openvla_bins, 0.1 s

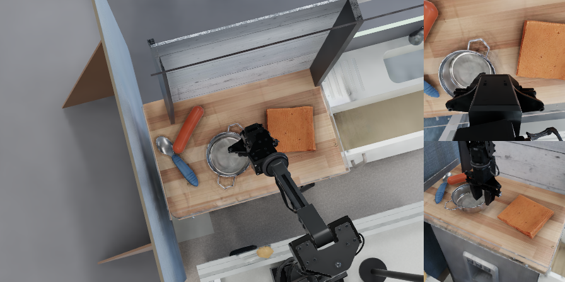R 82 20 1271, -1 15 99, 99 -12 3, 30. Camera 1300, 0 -17 -99

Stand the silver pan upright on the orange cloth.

128 128 132 129 128 128 134
